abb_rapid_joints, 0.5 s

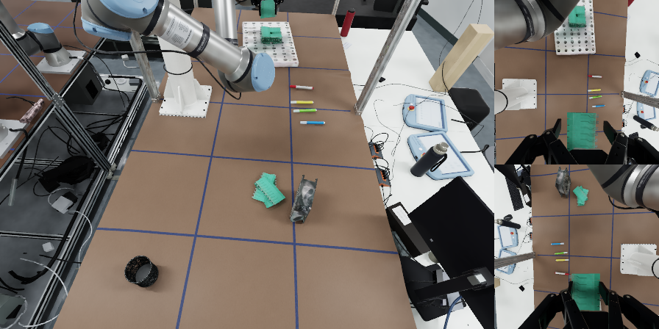R joints 47 -15 114 -147 117 145, 432 -49 526, 12 6 -99, -99 1 -12, 59. L joints -48 -166 -113 -33 -117 -148, 432 45 533, 13 -5 -99, 99 -1 13, 88. Camera 419 -1140 1004, -3 57 -82, 100 7 1
T_ROB_R: MoveAbsJ [47.2,-15.4,113.7,-147.5,117.1,144.9], vmax, fine, tool0;
T_ROB_R: g_MoveTo 59.3;
T_ROB_L: MoveAbsJ [-48.2,-166.1,-113.1,-33.0,-117.4,-147.8], vmax, fine, tool0;
T_ROB_L: g_MoveTo 87.5;

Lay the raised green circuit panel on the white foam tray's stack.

T_ROB_R: MoveAbsJ [47.2,-15.5,113.7,-147.5,117.0,144.9], vmax, fine, tool0;
T_ROB_R: g_MoveTo 26.6;
T_ROB_L: MoveAbsJ [-48.1,-165.9,-112.7,-33.8,-117.8,-148.9], vmax, fine, tool0;
T_ROB_L: g_MoveTo 72.2;
